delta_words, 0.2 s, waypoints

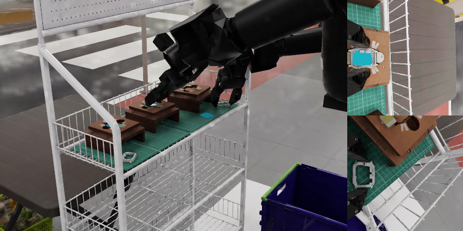R 176 577 1525, -12 86 49, 97 -1 26, 50. L -70 517 1384, -52 73 44, 64 -1 77, 36. Camera 624, 0 38 93, 100 0 0

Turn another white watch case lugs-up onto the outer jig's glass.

R up 10 tipaway 0 close 15 L near 1 tipaway 0 open 10
